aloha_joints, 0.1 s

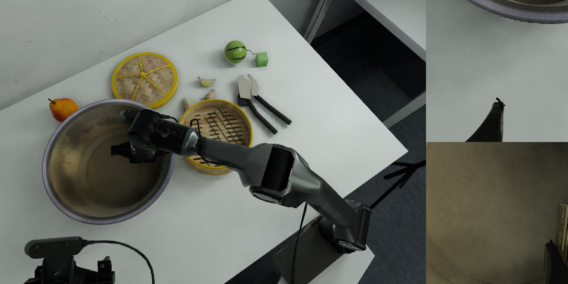R joints 36 137 -127 3 70 64, 425 37 88, 17 20 -96, -43 -86 -26, 12. L joints -14 65 -53 0 60 15, 248 233 182, 34 -9 -94, -48 -87 -9, 77. Camera 144 1 783, 29 -20 -94, -54 -84 1
[-0.243, 1.142, -0.920, -0.007, 1.042, 0.260, 0.77, 0.620, 2.383, -2.221, 0.055, 1.220, 1.125, 0.12]

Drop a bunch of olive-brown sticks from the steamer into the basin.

[-0.243, 1.142, -0.920, -0.007, 1.042, 0.260, 0.79, 0.603, 2.326, -2.177, 0.057, 1.204, 1.096, 0.37]
